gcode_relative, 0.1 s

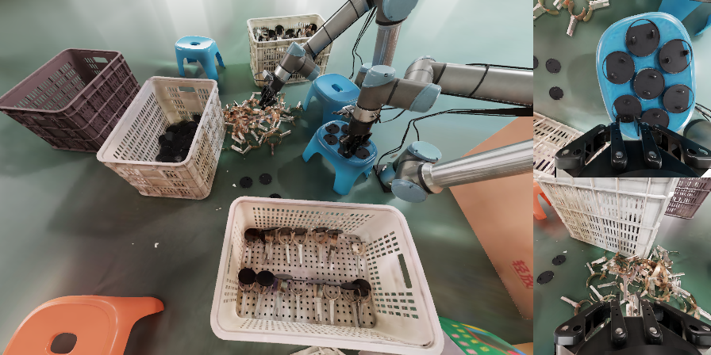R 638 -123 150, 54 17 -82, 29 -96 0, 33. L 301 281 216, -4 14 -99, -95 -32 0, 32. Camera 679 757 837, -4 -52 -85, -100 7 0

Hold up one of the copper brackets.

T1 G91 G1 X0.8 Y0.3 Z-1.0 A0.0 B0.0 C0.0 S33.3
T2 G91 G1 X0.6 Y0.1 Z1.1 A0.0 B0.0 C0.0 S34.7
